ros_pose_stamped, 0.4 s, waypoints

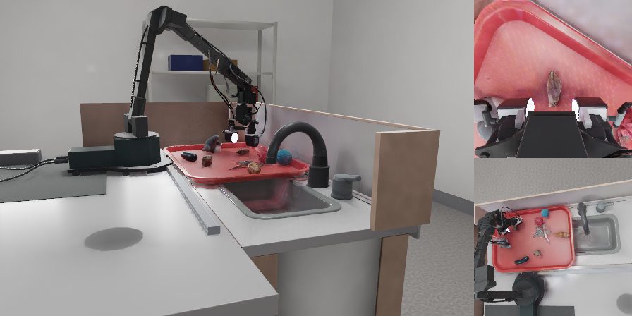R 295 78 48, -1 -1 -100, 54 -84 0, 44. Camera -30 -948 221, 28 94 -20, 96 -29 1
pose: {position: {x: 0.2949, y: 0.0778, z: 0.0477}, orientation: {x: 0.960, y: 0.281, z: -0.004, w: 0.002}}
gripper: {position: 0.0443}

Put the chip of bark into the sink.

pose: {position: {x: 0.3017, y: 0.0855, z: 0.0192}, orientation: {x: 0.960, y: 0.281, z: -0.001, w: -0.002}}
gripper: {position: 0.0390}
